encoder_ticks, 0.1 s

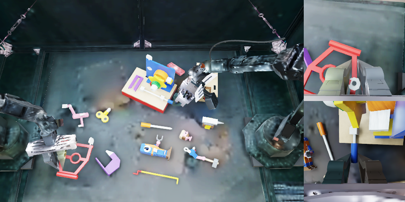R joints -37 8 36 40 39 145, 143 -123 45, -21 41 -89, 82 -42 -38, 12. L joints 4 -16 65 -44 45 -62, -92 273 57, -50 -13 -86, -16 99 -5, 9. Camera -313 -21 961, 45 -1 -89, -1 -100 1
1633,2139,2457,2505,2495,3694,12,2096,1868,2783,1544,2557,1348,9

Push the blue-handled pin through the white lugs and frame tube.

1629,2130,2472,2510,2492,3688,0,2091,1868,2774,1528,2534,1367,0
